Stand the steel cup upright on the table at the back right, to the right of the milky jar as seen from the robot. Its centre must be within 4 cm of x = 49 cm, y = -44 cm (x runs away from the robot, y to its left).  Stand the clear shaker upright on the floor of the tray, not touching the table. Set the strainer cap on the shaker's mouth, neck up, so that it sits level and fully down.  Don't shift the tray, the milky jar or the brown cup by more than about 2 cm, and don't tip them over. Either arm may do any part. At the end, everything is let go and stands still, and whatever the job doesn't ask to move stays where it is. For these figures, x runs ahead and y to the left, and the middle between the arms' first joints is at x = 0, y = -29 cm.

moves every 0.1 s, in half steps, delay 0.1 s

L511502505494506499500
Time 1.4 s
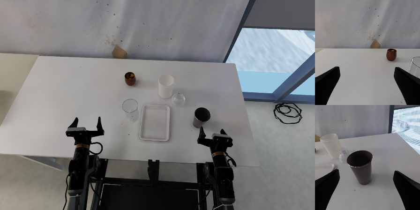C559 R566699334502529596599515494100 L414688342492511599600506507100

L522502510487514499500
L539504517477522499500
L550502520473528497500
L556502522468530497500
L557502525468530499500
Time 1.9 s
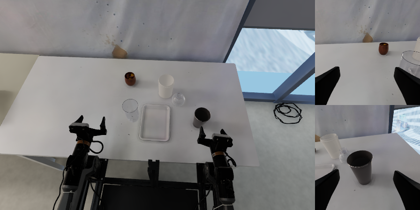C559 R566699334502529596599515494100 L421689345505524597600506494100

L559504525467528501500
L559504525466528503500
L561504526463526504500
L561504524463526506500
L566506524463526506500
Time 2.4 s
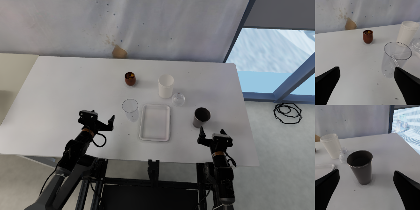C559 R566699334502529596599515494100 L432690350521547586597504474100

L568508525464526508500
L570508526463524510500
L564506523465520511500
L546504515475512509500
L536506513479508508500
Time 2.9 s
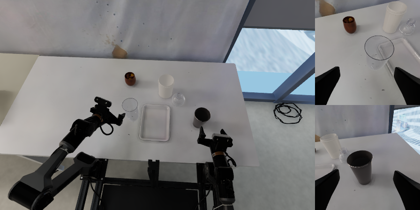C559 R566699334502529596599515494100 L446691355530568567591501458100

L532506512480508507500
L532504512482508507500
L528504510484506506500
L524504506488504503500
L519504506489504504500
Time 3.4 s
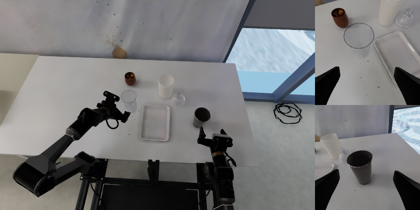C559 R566699334502529596599515494100 L452693357529578556588500453100

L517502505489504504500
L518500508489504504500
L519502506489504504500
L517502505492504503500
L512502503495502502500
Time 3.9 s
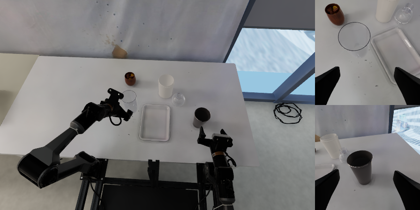C559 R566699334502529596599515494100 L455693359528582550587500451100

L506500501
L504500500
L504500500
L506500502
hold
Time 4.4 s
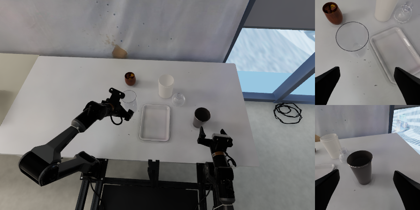C559 R566699334502529596599515494100 L455693359528583548587499451100

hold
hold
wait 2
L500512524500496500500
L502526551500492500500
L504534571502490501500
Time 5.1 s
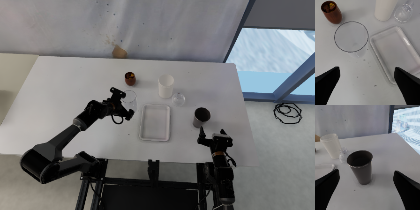C559 R566699334502529596599515494100 L456695360527584547587499451100

L503534584504488500500
L501530579505490498500
L501530572505490498500
L502528562505494498500
L503526554505494498500
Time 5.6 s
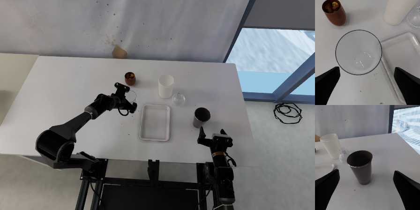C559 R566699334502529596599515494100 L457704374523585548590500457100

L502520545505496498500
L503512534505496498500
L501510527
L501508522
L502508520
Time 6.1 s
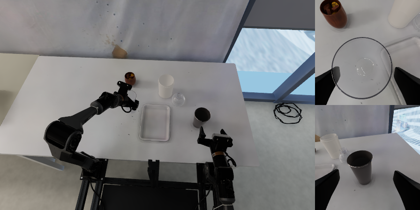C559 R566699334502529596599515494100 L459709380523584549591500458100

L500508520
L500508520
L501508518
L499504517
L499500513
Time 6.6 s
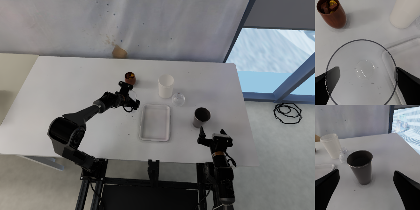C559 R566699334502529596599515494100 L459712382522584549591500458100

L498496510
L496496509503498497494
L496496509503498497494
L496496509503498499488
L499496506503500499488
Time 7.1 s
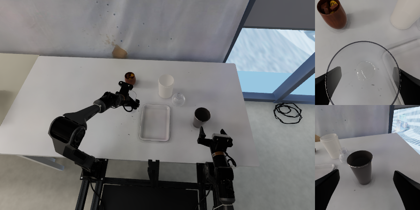C559 R566699334502529596599515494100 L459712383523584549591500459092

L498498504503500499488
L499500502502500501488
L499500502500500500494
L498500499500500500494
L498500499500500500494
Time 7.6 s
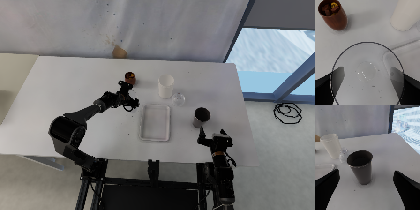C559 R566699334502529596599515494100 L459712384523583550591500459084

L500472500500500500504
L503444499
L534426482500510500500
L562416468503520499500
L580438456503526499500
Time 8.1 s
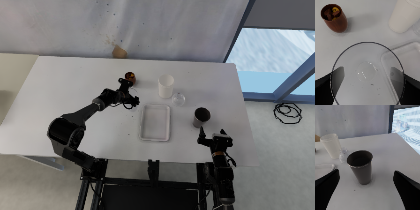C559 R566699334502529596599515494100 L461706384524584549590500457084

L584464451501528498500
L582480452500526500500
L581484454500526500500
L583486455502526501500
L583490455500526500500
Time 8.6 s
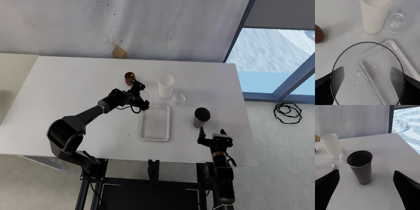C559 R566699334502529596599515494100 L478700375533584544580499441084

L581502454500524500500
L577508457500524500500
L568510464500520500500
L555516474503514499500
L543522481503510499500
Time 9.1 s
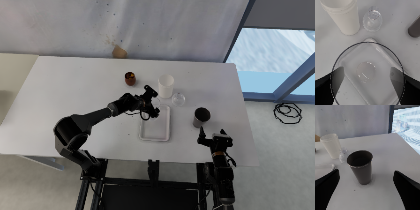C559 R566699334502529596599515494100 L493703366539584537570499428084

L534522486503508497500
L524522489501506498500
L515522491
L509518493
L508518492
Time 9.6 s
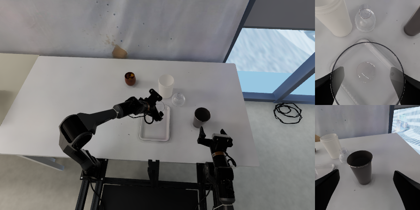C559 R566699334502529596599515494100 L497708365541584536567500426084

L508516492
L508516492
L507516494
L507510494
L507504494
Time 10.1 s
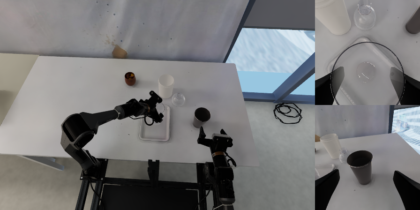C559 R566699334502529596599515494100 L498711365541584537567500426084

L505504493
L503502493
L503504493
L503504493
L501502494
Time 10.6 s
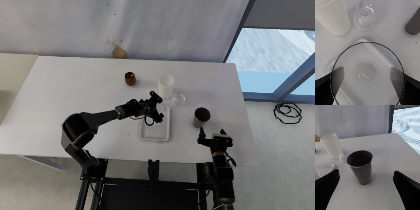C559 R566699334502529596599515494100 L498711365542583537567500425084

L500502496
L499502497
L499502497
L499502497
L499502497
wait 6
R489488519494494499500 L498502499499500502516
R477478538486486496500 L498502499500500500516
R465468561483480495494 L498500499500500500510
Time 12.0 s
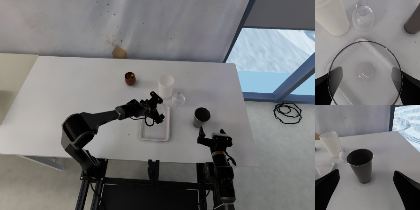C559 R565700335500534594599514495100 L499712364542583536566500425094

R459462574483478493494
R462468573485480494494 L502494505
R461478575483482493491 L494480498
R459484576482482492493 L484464491
R458488578480482491500 L479454484
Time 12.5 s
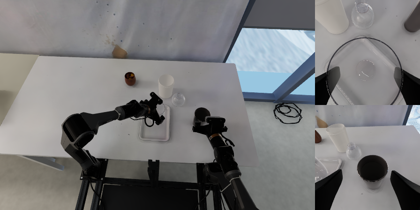C559 R557696348489549587599511506087 L498712363541584536566500425100

R457492579481482489493 L472442479
R457496579479484489494 L467436475
R458502578476484490500 L464432472
R471504551483490493500 L473452482
R471508551482488490494 L462458486501496498500
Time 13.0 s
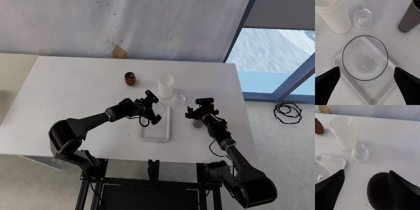C559 R549696364484563576599507516081 L493700358542584536566500425100

R466510559480490491494 L448458489504492495500
R460510572477488488500 L436452486504490495500
R472508549484490491500 L452466490503492497500
R476512546484492491494 L443474495504490495500
R471518551482492490494 L430478496507486494500
